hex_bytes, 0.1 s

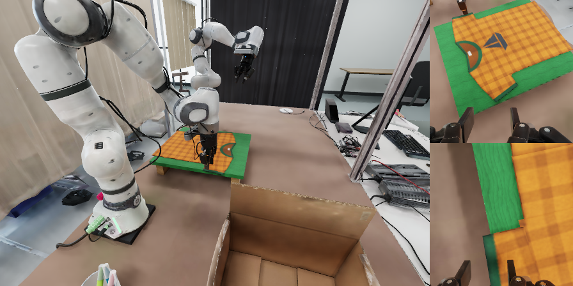R -29 511 703, -1 100 -1, 41 1 91, 44. L 158 228 1211, -35 83 -45, -79 0 62, 44. Camera 649, 0 49 87, 100 0 0

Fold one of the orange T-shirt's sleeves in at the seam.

8037FD80580080080080E7FE8038048008008007FE
